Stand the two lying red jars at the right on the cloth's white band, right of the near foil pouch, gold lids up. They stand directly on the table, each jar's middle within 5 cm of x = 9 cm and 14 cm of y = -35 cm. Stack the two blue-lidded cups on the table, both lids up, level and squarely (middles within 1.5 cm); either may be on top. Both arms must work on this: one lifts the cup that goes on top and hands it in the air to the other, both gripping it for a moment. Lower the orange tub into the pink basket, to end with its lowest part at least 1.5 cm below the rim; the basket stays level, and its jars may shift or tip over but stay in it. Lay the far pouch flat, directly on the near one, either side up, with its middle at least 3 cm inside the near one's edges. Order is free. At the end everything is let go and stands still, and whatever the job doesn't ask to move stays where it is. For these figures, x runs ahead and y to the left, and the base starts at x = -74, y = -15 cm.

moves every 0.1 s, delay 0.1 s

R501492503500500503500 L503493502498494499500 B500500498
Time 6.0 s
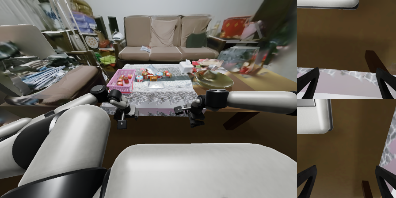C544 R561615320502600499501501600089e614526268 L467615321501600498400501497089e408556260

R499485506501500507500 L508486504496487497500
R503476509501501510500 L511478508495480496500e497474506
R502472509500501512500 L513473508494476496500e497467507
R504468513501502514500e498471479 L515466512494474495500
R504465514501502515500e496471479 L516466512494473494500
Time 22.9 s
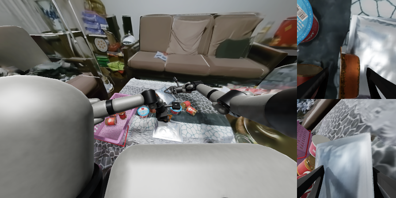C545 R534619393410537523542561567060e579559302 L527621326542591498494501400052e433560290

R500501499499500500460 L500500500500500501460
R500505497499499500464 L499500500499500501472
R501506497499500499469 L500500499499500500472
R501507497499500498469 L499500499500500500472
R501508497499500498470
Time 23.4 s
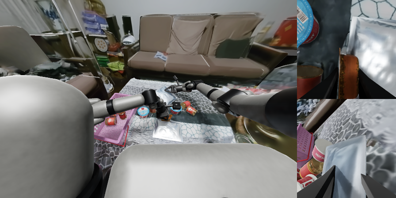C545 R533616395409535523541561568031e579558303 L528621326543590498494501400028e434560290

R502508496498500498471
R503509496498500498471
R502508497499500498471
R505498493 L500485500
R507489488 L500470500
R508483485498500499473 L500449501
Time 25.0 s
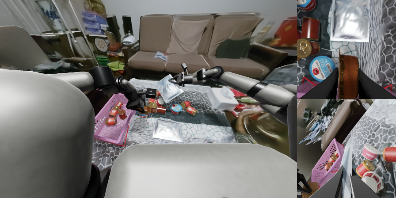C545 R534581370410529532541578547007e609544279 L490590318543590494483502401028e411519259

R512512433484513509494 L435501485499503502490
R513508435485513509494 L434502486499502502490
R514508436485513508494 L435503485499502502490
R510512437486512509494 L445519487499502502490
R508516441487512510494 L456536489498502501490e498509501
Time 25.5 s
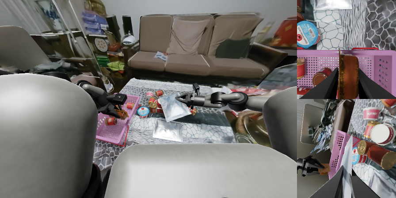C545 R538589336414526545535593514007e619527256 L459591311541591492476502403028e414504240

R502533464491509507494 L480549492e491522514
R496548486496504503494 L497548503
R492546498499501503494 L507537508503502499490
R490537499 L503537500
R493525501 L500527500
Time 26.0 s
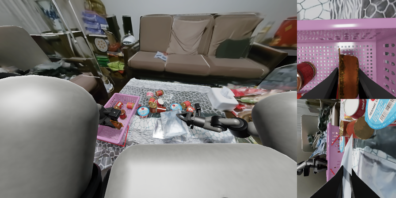C545 R539610323418526551529596499006e619530253 L451613308541591489474500403028e411512246

R495518502 L500521501
R498508502e497506505 L501511501
R498499502e497498504 L500504501
R497491505 L499501502
R497489507503500502494 L499501502
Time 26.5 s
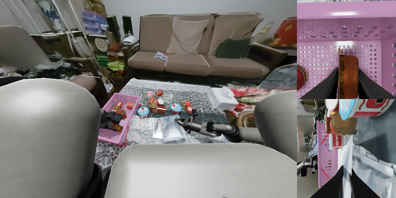C545 R539619321418528550530595496006e619538255 L451620308541590488474499403028e410516249

R497493503 L500500502
R497494502 L500500502
R497495501
R498496501
R499497501
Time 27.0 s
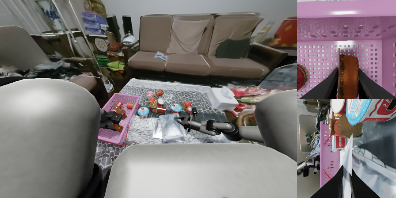C545 R538617323418525550529596499006e619537256 L451620308541591489474500403028e410516249

hold
hold
hold
R501500500500500500540 L500499500500500500528
R501500499500500500540 L500499500500500500528
R513499492500500499530 L500491500500500500524
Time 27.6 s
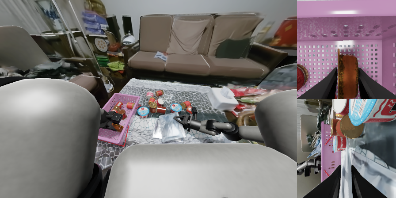C545 R538616323417525551528596499026e619537255 L451620308541591489475500403041e410516249

R524497485500500499510 L500483500500500500505
R530493486503498493500 L500472500
R500500500500500500500 L500500500
R500500500500500500500 L500500500
R501503494 L503499496
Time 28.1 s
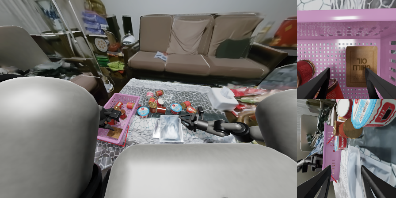C545 R543613321418523552529596502045e619530253 L450615309541591490475501403055e411513247

R509505494499500497500 L501494498
R503503497 L501497499
R502503497 L501497499
R518491498509494485500 L501472499
R533479500519490471500 L500447499
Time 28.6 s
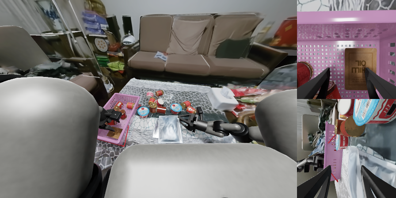C545 R544612320417525550532595505045e619529253 L451614308541590489475500403055e411512246

R538482512521491469500 L498451503
R535494517518493473500 L497471502
R532502518517493475500 L499487497
R533503518517493475500 L501490498
R535502520518494475500 L500494499
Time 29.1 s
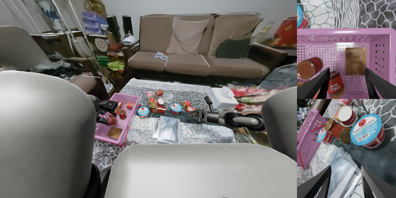C545 R559607326425545549565563542045e617517248 L450597309541591490475500403055e414505239

R534502519518494476500 L501497500
R534502519517494477500
R533502519516494477500
R527503516514495481500
R522505513511496484500
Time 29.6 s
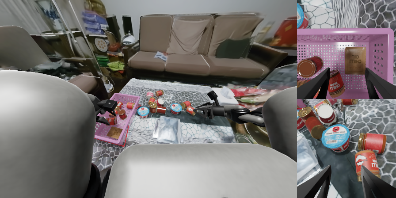C545 R572607334437555555574522563045e617516249 L450597309541591490476500403055e414504238

R516506509508498489500
R510505506505499493500
R506504503503500496500
R504502502
R503502501
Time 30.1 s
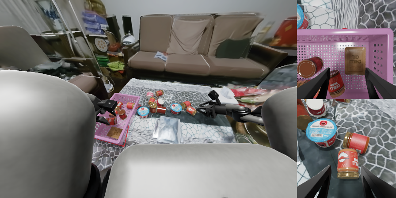C545 R579608338444558559573500568045e617517249 L450596309541591489475500403055e414504238

R502502501
R503502501
R502502501
R502502501
hold
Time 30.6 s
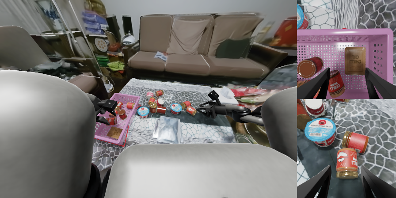C545 R579608338445558560573500568045e617517249 L450596309541591489475500403055e414504238

hold
hold
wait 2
R496512506500499501529
R491523512500497501529
R487530510499498502516
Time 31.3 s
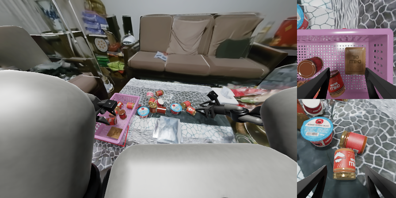C545 R580610340445558560573499568058e618519250 L450596309541591489475500403055e414504238

R487530507
R492527505
R493522505
R496512502
R498505499
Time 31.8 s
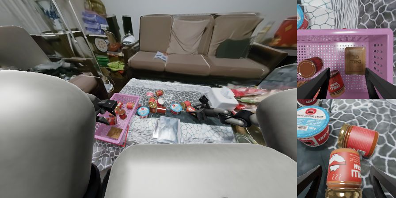C545 R575623344443557559572500569073e619533256 L450596309541591489475500403055e414504238

hold
hold
hold
hold
hold
hold
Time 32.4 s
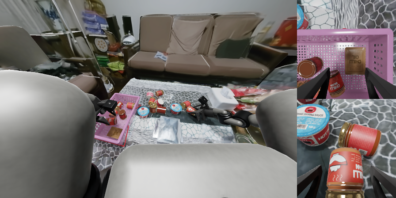C545 R575624344443557559572500569073e619534257 L450596309541591489475500403055e414504238

R501500500500500500460
R500500500500500500460
R500500500500500500460
R500500500500500500460
R500500500500500500460
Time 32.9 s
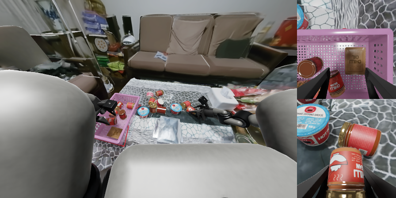C545 R575624344443557559572500569048e619534257 L450596309541591489475500403055e414504238

R501500500500500500460
R500484497
R499469495500499499490
R499463495503491490490
R500467497505484482490
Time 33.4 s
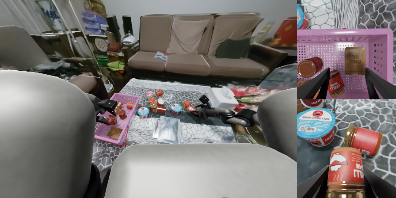C545 R574619342443559557570498571048e619529255 L450596309541591489475500403055e414504238

R499473494505481478490
R497474494505480478490
R496479490505479478490
R496484487505479477490
R495491481504480477490
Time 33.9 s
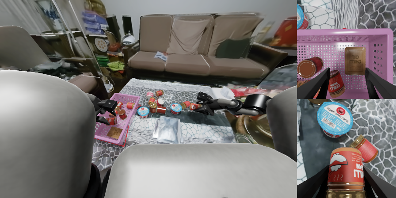C545 R574608338453576545535470588048e617516250 L450596309541591489475500403055e414504238

R495494480505480477490
R495497478504480478490
R496499477503480478490
R496499476503480477490
R495500476504481477490
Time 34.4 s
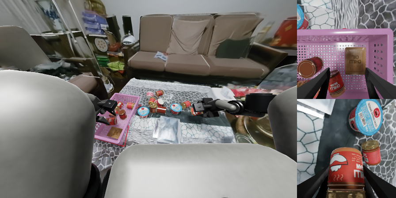C545 R571606328473588539485456589048e615509245 L450596309541591489475500403055e414504238

R495501475503481477490e495499482
R493494483505480477490
R494490493508479477490
R495496489506479477490
R495505491505479477490
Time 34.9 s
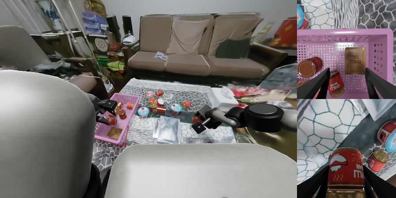C545 R571608316496592539443466575048e613508238 L450596309541591489475500403055e414504238

R496511496506480477490
R496516496505481479490
R496520492503482480490
R500518495502486483490
R498515497502490487490e498508522
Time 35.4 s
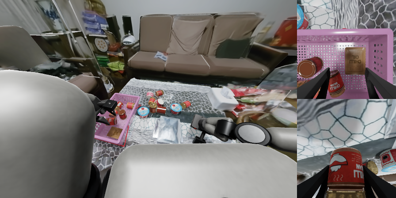C545 R569614312517585550411491545048e614514243 L450596309541591489475500403055e414504238

R498515500501494493490e497507523
R498512507502497497490
R498504509
R498503501
R501500500
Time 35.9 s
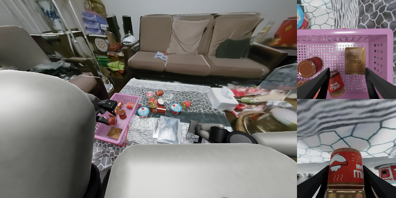C545 R568622310521582553407500536048e614519251 L450596309541591489475500403055e414504238

hold
hold
R502499500500500499527 L501500500500500500535
R501498501500500499527 L501500500500500500535
R502483505500500499524 L512500509500497505521
R504467510500500500505 L523501518501495511500
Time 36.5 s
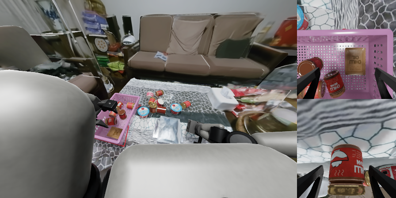C545 R568621311521582553407501536071e614518252 L451596309540591490477499403087e414505240

R503462525498509503500 L540500528502495516500
R502468536495518505500 L548501533502493520500
R496483547492523507500 L555500535502493521500
R490498550490526510500 L559500535502494520500
R492506553489527510500e489519559 L559503535503494519500e547524592
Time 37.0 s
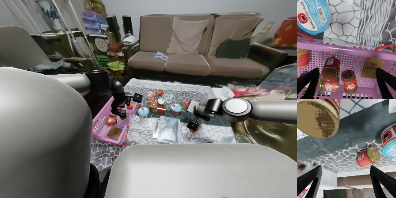C545 R570606329528587540421497561073e612515256 L469597324506600495493496400089e414518262

R489507549489526510500e484520555 L557507536503493520500e571503588
R489502546492522508500 L544512533504495520500e573499570
R489502540494518507500 L538519527505496518500e570504553
R493509521493513505500 L524522512502497513500
R494511511495509504500 L515516507501498508500
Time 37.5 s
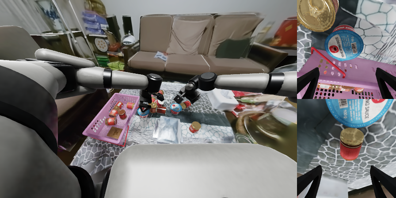C545 R568607354527595516453498588073e606525278 L489606338474597497506498400089e441525296

R495507505497504502500 L506505506501499503500
R497503502 L501502503
R498501499 L498501501
L498501501
R499501499
